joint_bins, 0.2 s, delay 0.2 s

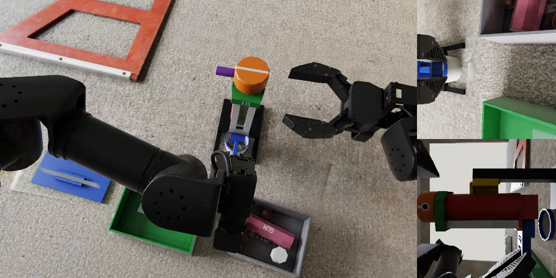R joints -50 -40 51 -68 125 6 -71, 513 -61 235, -5 100 0, -100 -5 -3, 95. L joints -81 25 -105 -120 -57 15 -91, 418 3 81, 62 4 -78, -5 100 1, 22. Camera 157 -5 761, 40 10 -91, 25 -97 0

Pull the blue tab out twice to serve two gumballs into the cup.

128 128 128 128 128 128 128 226 121 127 125 136 135 125 137 17
